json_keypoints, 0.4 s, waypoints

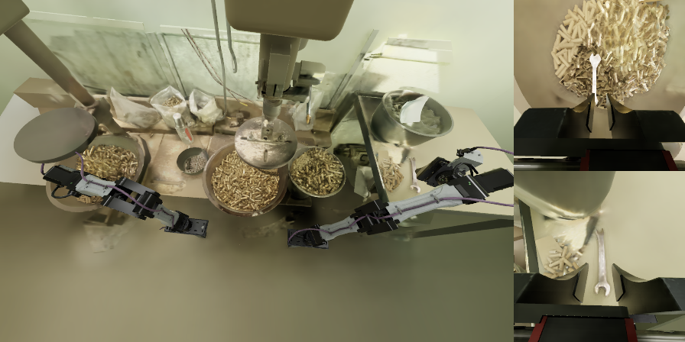R 257 -699 363, 84 -26 -47, -30 -95 1, 48. L 122 716 166, 34 62 -70, 94 -29 20, 24. Camera -119 -14 939, 46 0 -89, 9 -99 5
{"right": {"points": [156.4, -667.0, 419.2, 267.4, -666.2, 362.4, 247.2, -731.1, 362.7]}, "left": {"points": [81.2, 641.9, 250.3, 143.0, 710.0, 170.1, 101.8, 722.8, 161.3]}}

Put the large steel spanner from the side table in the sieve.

{"right": {"points": [157.8, -671.9, 414.2, 269.1, -669.3, 357.8, 249.5, -735.0, 357.7]}, "left": {"points": [84.0, 645.8, 254.5, 146.0, 716.1, 176.4, 104.4, 729.2, 167.8]}}
